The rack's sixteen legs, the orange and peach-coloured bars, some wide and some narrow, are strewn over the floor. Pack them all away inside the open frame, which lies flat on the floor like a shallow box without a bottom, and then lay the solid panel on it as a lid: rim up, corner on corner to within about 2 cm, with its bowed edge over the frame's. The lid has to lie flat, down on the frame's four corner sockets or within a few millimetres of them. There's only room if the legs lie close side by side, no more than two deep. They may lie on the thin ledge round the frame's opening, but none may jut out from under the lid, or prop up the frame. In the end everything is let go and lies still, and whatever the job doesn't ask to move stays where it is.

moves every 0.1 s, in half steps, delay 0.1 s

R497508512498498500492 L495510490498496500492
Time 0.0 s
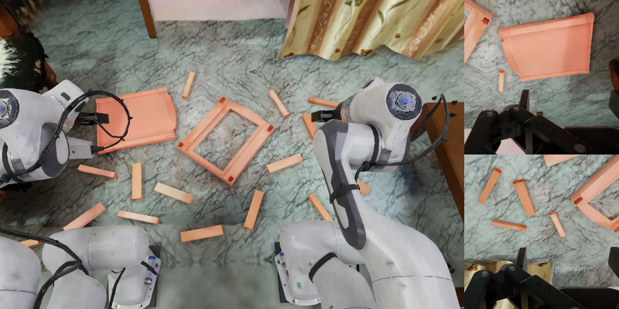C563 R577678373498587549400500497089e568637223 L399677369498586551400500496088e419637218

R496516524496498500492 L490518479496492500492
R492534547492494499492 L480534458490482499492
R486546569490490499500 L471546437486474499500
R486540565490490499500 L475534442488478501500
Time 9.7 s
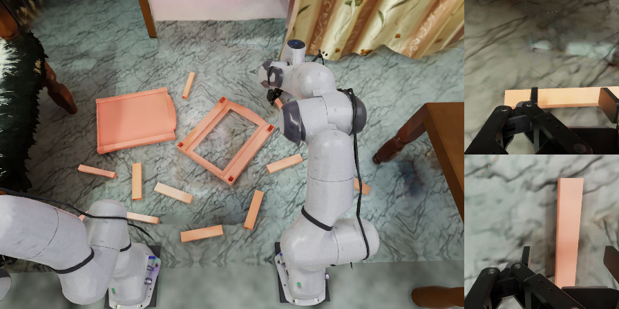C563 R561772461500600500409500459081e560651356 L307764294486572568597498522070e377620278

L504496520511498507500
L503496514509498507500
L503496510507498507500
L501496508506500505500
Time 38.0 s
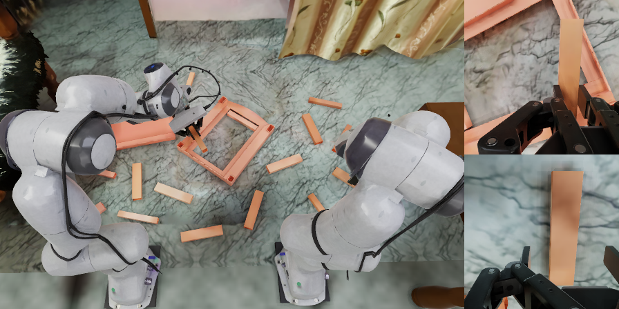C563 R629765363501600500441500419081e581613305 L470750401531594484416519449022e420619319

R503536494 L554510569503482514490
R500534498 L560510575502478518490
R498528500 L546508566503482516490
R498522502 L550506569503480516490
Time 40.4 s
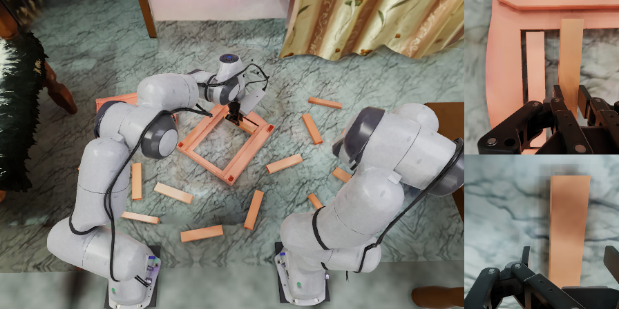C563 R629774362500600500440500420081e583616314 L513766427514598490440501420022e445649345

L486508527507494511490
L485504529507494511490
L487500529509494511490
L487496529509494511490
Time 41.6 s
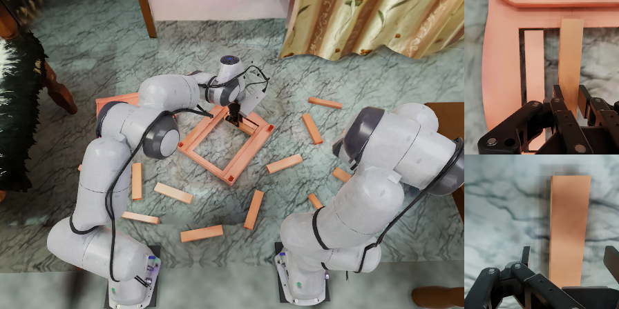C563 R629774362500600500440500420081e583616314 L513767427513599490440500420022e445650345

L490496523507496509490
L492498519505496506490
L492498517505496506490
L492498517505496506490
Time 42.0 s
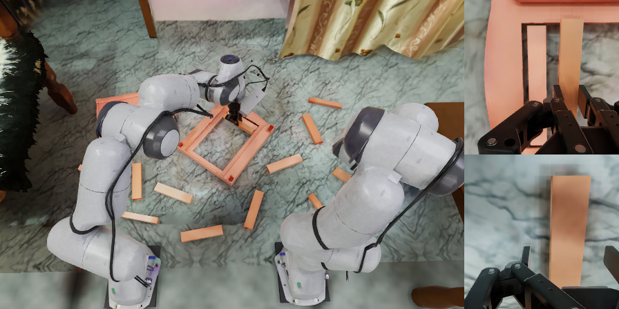C563 R629774362500600500440500420081e583616314 L513767428512599491441500420022e445650345

L492498517505496506490
L492498517505496506490
L492498517505498506490
L492498517505498506490
L495498514504498504490
L495500512504498504490
L495500510
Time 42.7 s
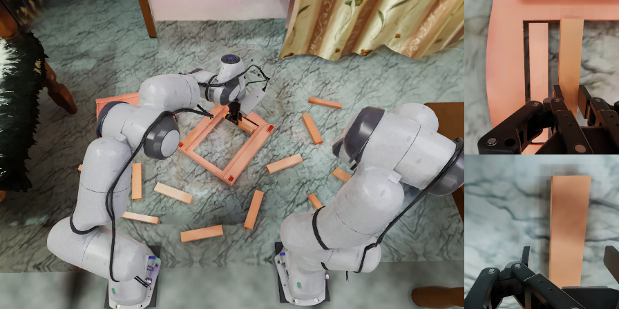C563 R629774362500600500440500420081e583616314 L512767429511599492441500419022e446650345

L495500510
L495500510
L497504512
L501506512
R498498500500500500460 L503512512
R498498500500500500460 L503516512
R498498500500500500460 L501516512
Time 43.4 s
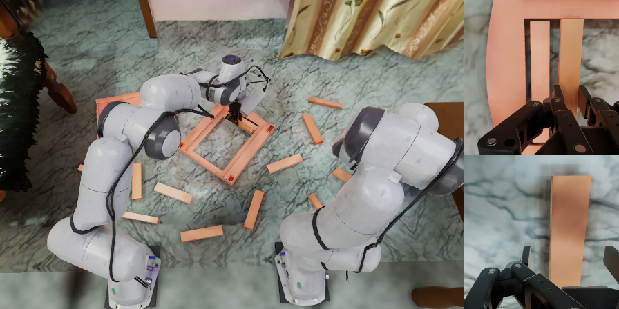C563 R629774362500600500440500420073e583616314 L513768429510599493441500419022e446651345

R498498500500500500460 L501514512
R498498500500500500460 L499510510502500502514
R498498500500500500460 L499504510502500502509
R498498500500500500465 L499500508502500502509
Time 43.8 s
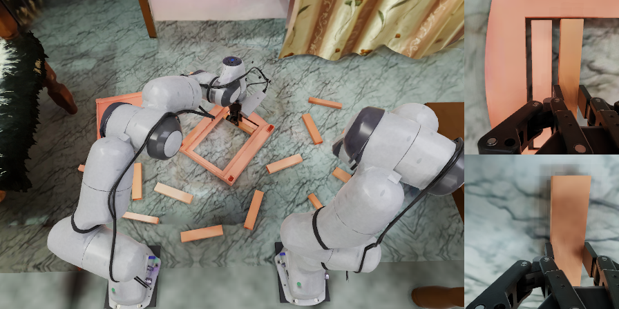C563 R629774362500600500440500420036e583616314 L513770430510599492441500419025e447652346

R498498500500500500465 L497498508
R498498500500500500465 L497498508
L497498506
L495498506
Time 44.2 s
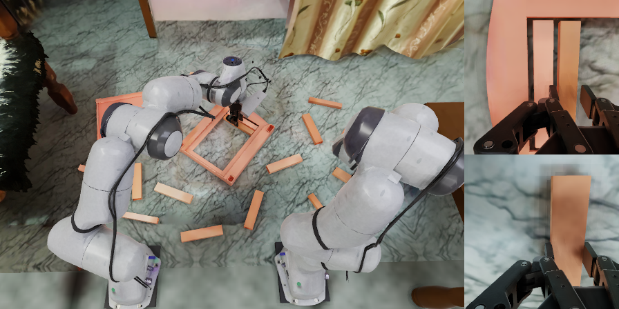C563 R629774362500600500440500420036e583616314 L513770430510599493441500419031e447653346

L495500506
L495500506
L495500506
L495500506
R498484500 L495486506
R498470500 L498470504
R496440502 L489446491
R494416503 L478426476500496502500
R473410512 L464424455498496502540
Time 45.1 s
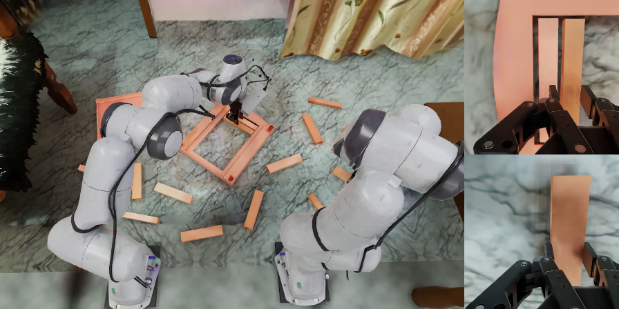C563 R629770362499600499441499419036e582615310 L513768432511599494441501419031e447652346

R450412520 L449432435498494502540
R434424524 L437444418496494502540
R446452515 L444462429496494500535
R440470519 L444472427496494498523
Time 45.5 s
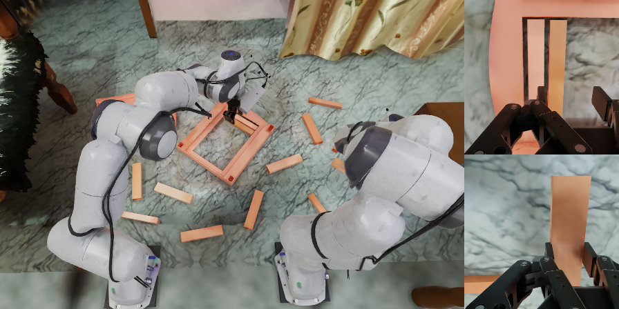C563 R623757366498600500441499419036e578611298 L509760428509599495442501419063e444644342

R436482524 L446478425496492496511
R425486532 L445480417496492496500
R442490525 L456480428496492496500
R439492527 L454478426497492494500
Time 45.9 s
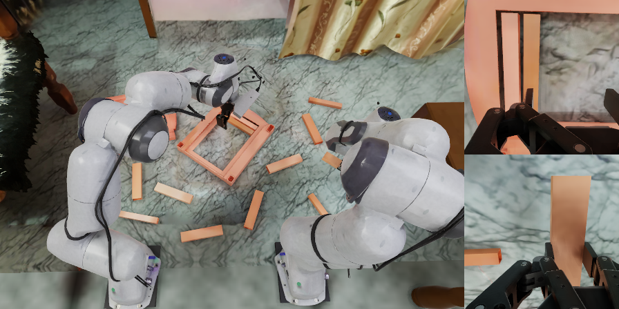C563 R612754371498600501441499419036e576610293 L503759421508600495443500418080e441637337

R437496529 L454478424497492494500
R427496534 L449480417497492494500
R441498527 L458482428497494494500
R437498531 L456482424497494494500
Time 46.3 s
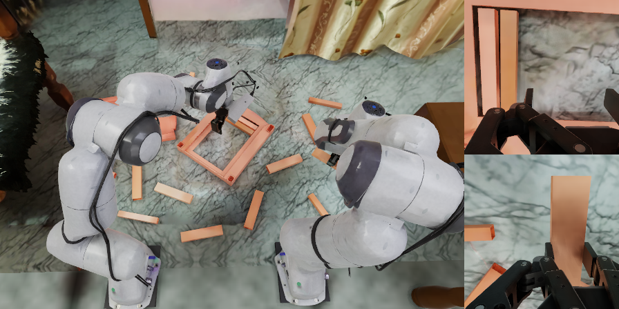C563 R602753375499600500441499419036e574610294 L497758415508599494446499416080e438632333

R435498534 L455482422499494494500
R424498542 L449484415499494492500
R441498537 L458484426499496494500
R436500543 L454482424499496494500
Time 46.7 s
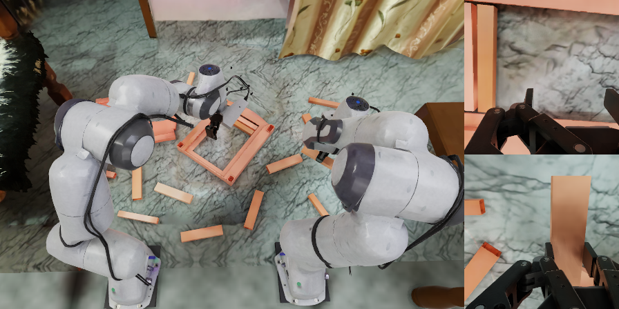C563 R592753379499600500442500419036e572610294 L492758408509599494449499414080e436627328

R434502546 L452482424499496494500
R423504554 L449482417499496492500
R438506545 L458484430499498492500
R434510548 L454482428499498494500
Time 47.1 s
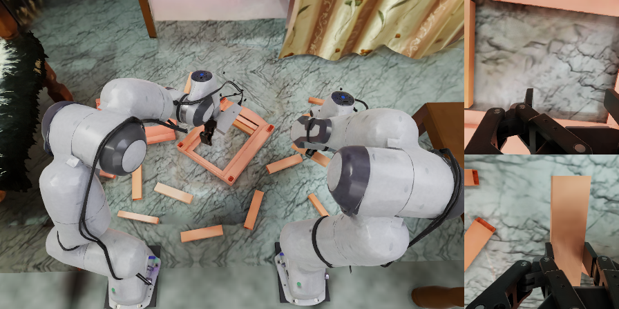C563 R582751383500600501442501418036e570610295 L487758401510599494451499413080e434623323

R431516552496506502490 L452482426499498494500
R421518559496506502490 L449484419501498494500
R435522551496504502490 L456484430501498494500
R429524554496504502490 L452484428
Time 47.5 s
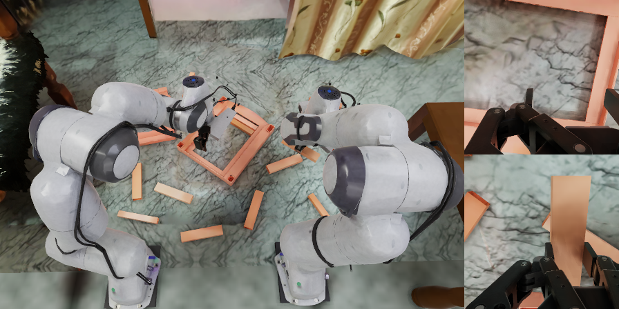C563 R572750388500600502443502418036e569610297 L482758395511599493453499412080e431620318

R427524554496506502490 L450484425501498494500
R417522559496506502490 L447486419501498494500
R431522550496506502490 L454486432
R427522554496506502490 L450486429502498496500
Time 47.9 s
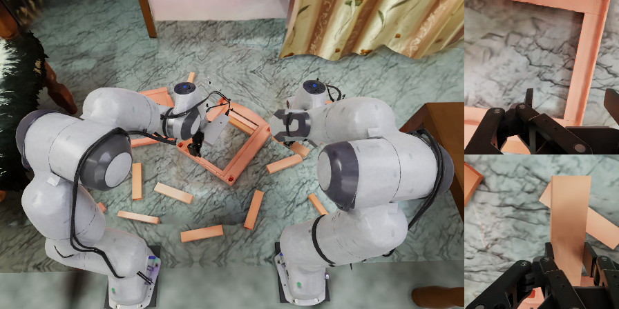C563 R563750393501600502443502418036e567611302 L476757388512599492454499411080e429617313

R423524556496506502490 L450484427502496496500
R412524561498506502490 L445486421502496496500
R429524550498506502490 L454486432
R425526552496506502490 L450486431502498496500
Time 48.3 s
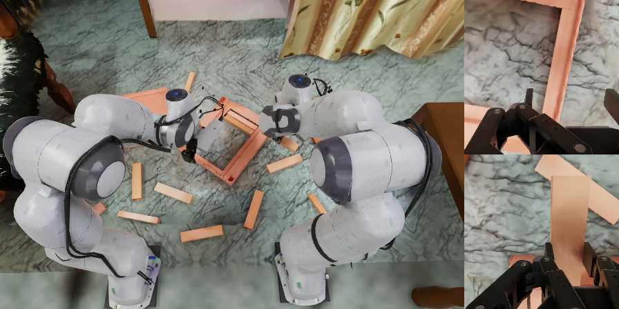C563 R552750398501600502443502418036e564612306 L471757381512599492456498410080e428614307

R423526554496506502490 L448486429502498496500
R413524559496504502490 L443488423502496496500
R429526550496504502490 L449488435
R425528552496504502490 L448490433504496496500
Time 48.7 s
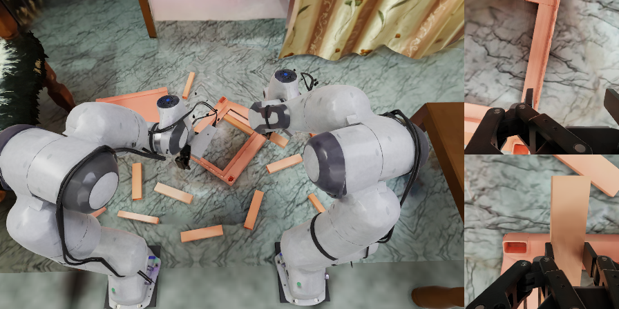C563 R542750403501600502443502418036e562613311 L466757374513599492458498409080e426612301

R423530554496506502490 L444490431504496496500
R412528561496506502490 L438492424504496496500
R429528552 L447492437
R425532554 L443494435504498498500
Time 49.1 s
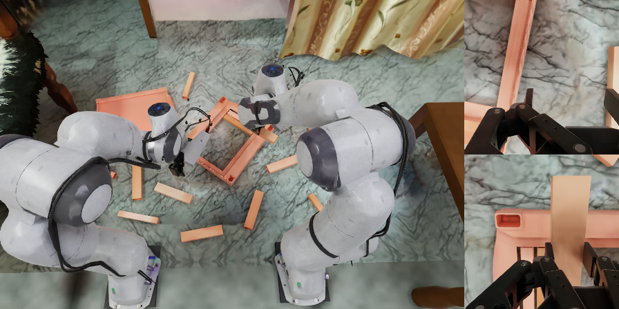C563 R533750408500600501443501418036e560615315 L462757368514599492460498408080e425611296

R423536556 L442498433504496498500
R415538559 L436502428504496496500
R408546562 L429516421504494496500
R408552562 L427524419506494497500
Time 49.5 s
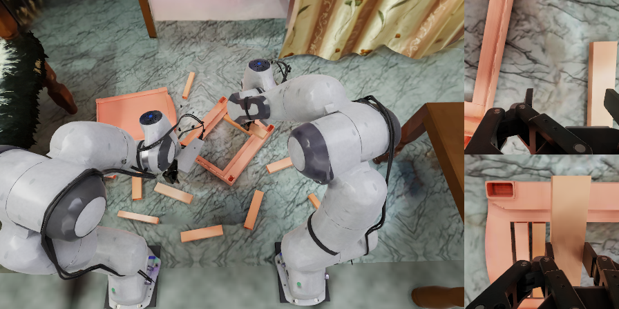C563 R521750413499600501442500418036e556618321 L456759360514599491462498408080e424610290

R425554556 L434524428506496499500
R444564549 L447532441506498499500
R460568541 L462534455
R473570536 L471534465
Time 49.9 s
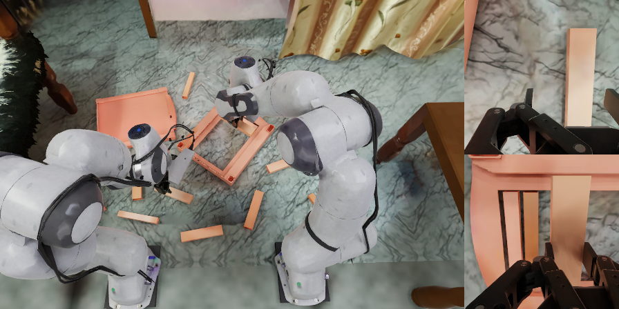C563 R511753418498600500442499418036e552623327 L449763353515599492464498407080e423609287

R479562530 L479532470
R485558529 L482534474
R490554525 L484534479
R492552523 L486534481
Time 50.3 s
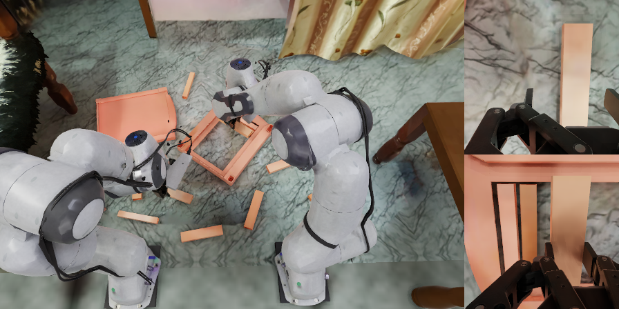C563 R508758420499600499442498419036e550626332 L447767350516599494464501407080e424610290

R494552524 L485534483
R494550524 L487528485
R494552524 L487526487
R494552524 L489526491
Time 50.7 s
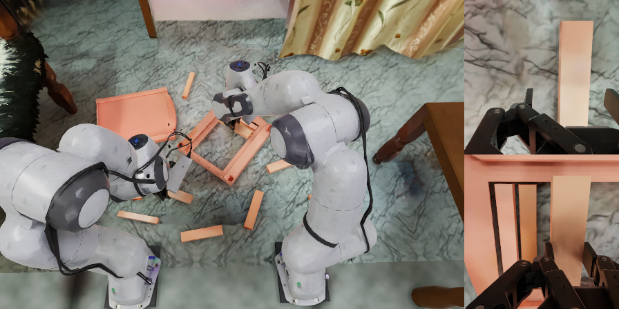C563 R508761420499600498442498419036e549627333 L447770349516599494464500407080e425610294

R494548524 L489520491
R494542524 L489516491
R494538524 L489510491
R494534524 L489508491
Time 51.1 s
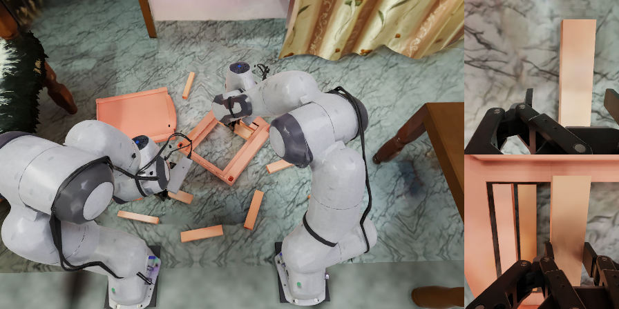C563 R508763420499600498442498419036e549629334 L447772349516599494464500407080e426611297

R494532520 L487506489
R495528512 L487506489
R497518506 L487506489
R498506502 L487506489
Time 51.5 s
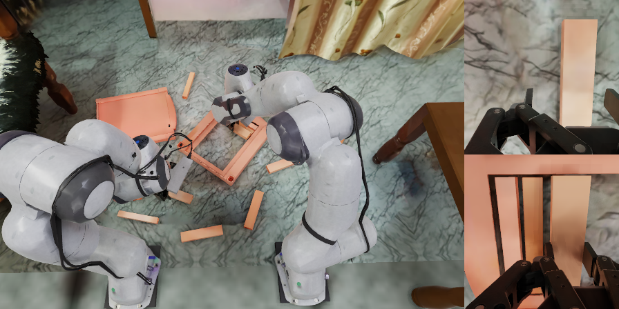C563 R507767423500600500441500419036e548631337 L447772350516599494464500407080e426611298

R500496498 L487506489
R500490496 L487506489
R502490496 L487506489
R503492494 L489504487
